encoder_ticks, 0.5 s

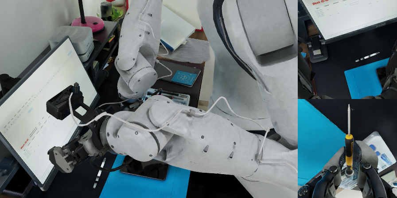R joints 13 -117 -44 -74 38 43 50, 310 97 64, 21 -18 -96, 72 -63 28, 11. L joints 110 -79 -122 -134 51 -30 -61, 353 341 213, 78 -23 -58, -29 -96 -2, 120. Camera 84 735 705, 18 -75 -63, -97 -23 0
2198,714,1547,1209,2475,2543,2620,11,3298,1146,663,520,2630,1709,1355,120

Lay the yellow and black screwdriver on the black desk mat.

2063,712,1598,1373,2137,2295,2749,0,3298,1146,663,520,2630,1709,1355,120
